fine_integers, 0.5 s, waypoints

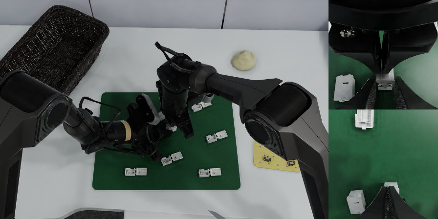R 329 -16 33, 2 1 -100, -89 -45 -2, 2. L 313 5 17, 36 -72 -59, -90 -45 -1, 20. Camera -120 -2 866, 50 1 -86, 1 -100 -1
32860,-1558,3339,-26587,16365,-105,210,31342,499,1729,20735,-12891,10647,2046

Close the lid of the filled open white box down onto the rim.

32424,-1317,2321,-26707,16359,4,80,30849,1136,2232,20666,-12822,10689,3042
